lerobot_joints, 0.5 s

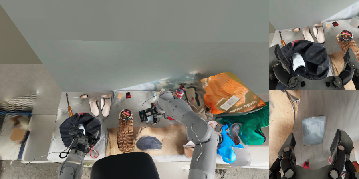R joints -3 -74 -47 -53 -42 -53 -2, 487 -114 31, -10 32 -94, 95 32 1, 83. L joints 136 -78 -91 -135 79 0 -14, 358 247 208, 96 -12 -25, -13 -99 1, 126. Camera 59 -23 1281, 45 2 -89, 4 -100 0
{"right_j1.pos": -2.6, "right_j2.pos": -74.1, "right_j3.pos": -46.5, "right_j4.pos": -53.4, "right_j5.pos": -42.2, "right_j6.pos": -53.1, "right_j7.pos": -2.1, "right_grip.pos": 66, "left_j1.pos": 136.0, "left_j2.pos": -77.9, "left_j3.pos": -90.8, "left_j4.pos": -135.0, "left_j5.pos": 79.0, "left_j6.pos": -0.3, "left_j7.pos": -14.2, "left_grip.pos": 100}

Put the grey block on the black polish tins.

{"right_j1.pos": -3.0, "right_j2.pos": -77.5, "right_j3.pos": -52.2, "right_j4.pos": -50.6, "right_j5.pos": -40.9, "right_j6.pos": -51.9, "right_j7.pos": -6.7, "right_grip.pos": 62, "left_j1.pos": 136.0, "left_j2.pos": -77.9, "left_j3.pos": -90.8, "left_j4.pos": -135.0, "left_j5.pos": 79.0, "left_j6.pos": -0.3, "left_j7.pos": -14.2, "left_grip.pos": 100}
